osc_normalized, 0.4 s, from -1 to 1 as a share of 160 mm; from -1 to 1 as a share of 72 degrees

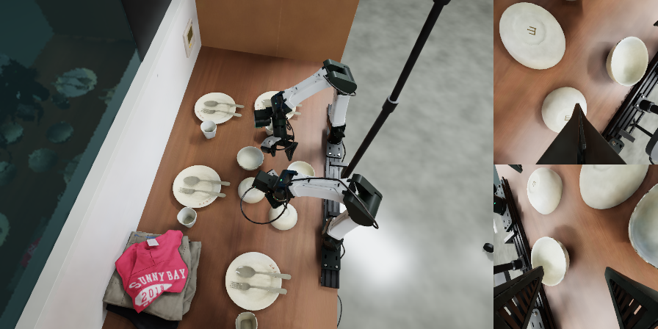R 229 -81 88, -21 53 -82, 79 -41 -47, 87. L 217 116 102, -1 -37 -93, -75 -61 25, 0. Camera 255 695 1252, 8 -52 -85, -99 -16 0

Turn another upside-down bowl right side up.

[0.076, 0.680, 0.092, -0.046, -0.258, 0.487, -0.86, -0.193, 0.502, -0.093, -0.148, 0.177, 0.406, 1.00]
